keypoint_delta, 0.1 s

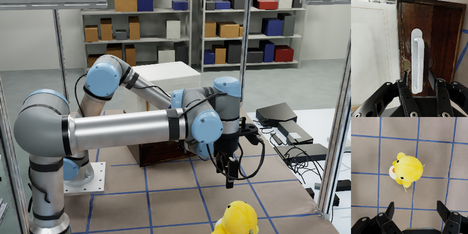R 151 644 958, 2 100 -2, 21 -2 -98, 87. L 5 809 1581, -37 28 89, 11 96 -25, 49. Camera 988, 0 41 91, 100 0 0

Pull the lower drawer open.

R500500500499500504501500496 L500521501500500501500491500
